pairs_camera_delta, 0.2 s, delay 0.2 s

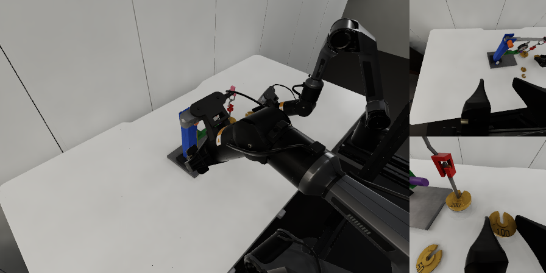R 196 -91 1016, -71 6 70, 54 -60 59, 48. L -2 33 535, -40 19 90, 76 -48 44, 62. Camera 686, 0 -72 -69

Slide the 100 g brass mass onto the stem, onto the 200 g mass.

R: position x=-28 y=+24 z=-54 rotation rx=+0.9 ry=-3.3 rz=+0.1 grip=-45 | L: position x=-1 y=+1 z=+2 rotation rx=-0.6 ry=+0.3 rz=-0.2 grip=-1
